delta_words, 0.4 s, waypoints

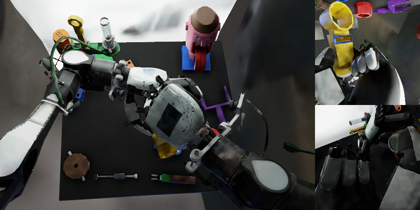R 45 593 242, -18 94 28, 82 30 -49, 65, tips 39 111 64, 42 21 71, 24 70 -1, 38 69 -17, 50 68 -32. L 13 717 235, 33 30 -90, 95 -11 31, 40, tips 22 -100 77, 22 -32 79, 20 -72 15, 37 -71 4, 53 -69 -8. Camera 854, 0 93 37, 100 0 0

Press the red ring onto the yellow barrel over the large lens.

R right 65 down 26 away 20 tipnear 2 ccw 1 tipleft 3 open 16t499504500i499496500 L right 0 tipaway 0 close 40t500500500i500500500
